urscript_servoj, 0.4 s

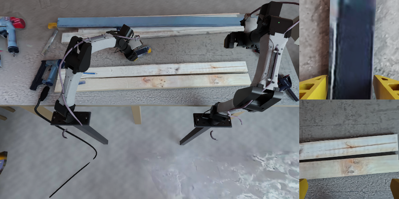R joints -13 78 98 -83 -6 -11, 282 -451 312, 48 -1 -88, -2 -100 0, 94. L joints -34 136 105 -35 9 24, 441 71 18, 25 -36 -90, -86 -50 -4, 50. Camera -266 -26 924, 39 -2 -92, 1 -100 2
servoj([-0.2354, 1.3595, 1.7143, -1.4399, -0.0962, -0.1915]) # right
rq_move(0) # right
servoj([-0.5954, 2.3722, 1.8359, -0.6071, 0.1658, 0.4251]) # left
rq_move(120) # left

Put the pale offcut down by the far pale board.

servoj([-0.5939, 2.3948, 1.8526, -0.5683, 0.2111, 0.4122]) # left
rq_move(47) # left
